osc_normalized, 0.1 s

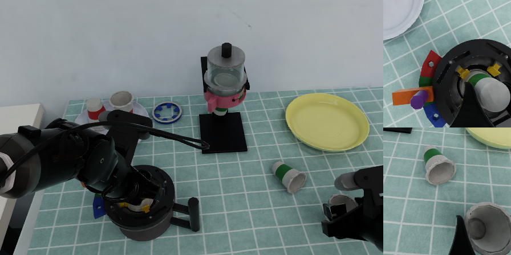R 306 -195 59, 70 12 -71, 18 -98 1, 51. L 326 173 104, 39 -17 -91, -37 -93 1, 35. Camera 17 49 586, 68 4 -73, 1 -100 -4

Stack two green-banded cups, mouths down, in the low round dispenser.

[-0.017, 0.028, 0.092, 0.147, -0.043, -0.089, 0.18, 0.000, 0.000, 0.000, 0.000, 0.000, 0.000, -0.12]
